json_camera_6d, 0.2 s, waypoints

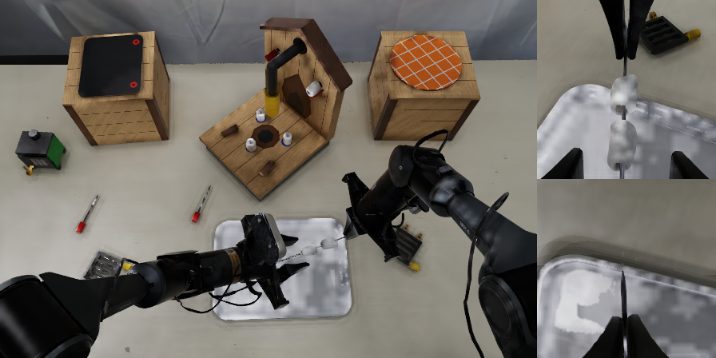R 153 97 814, -27 53 80, 36 83 -43, 2. L 48 133 788, 79 -3 61, 35 83 -43, 41. Camera 852, -1 -45 -89
{"right": {"position": [0.153, 0.097, 0.814], "rotation": [0.892, -0.177, 0.416, 0.363, 0.829, -0.426], "gripper": 0.002}, "left": {"position": [0.048, 0.133, 0.788], "rotation": [0.495, -0.555, -0.669, 0.355, 0.832, -0.427], "gripper": 0.041}}

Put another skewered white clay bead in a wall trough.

{"right": {"position": [0.153, 0.097, 0.814], "rotation": [0.894, -0.177, 0.411, 0.361, 0.830, -0.426], "gripper": 0.000}, "left": {"position": [0.063, 0.129, 0.798], "rotation": [0.489, -0.561, -0.668, 0.364, 0.827, -0.428], "gripper": 0.042}}
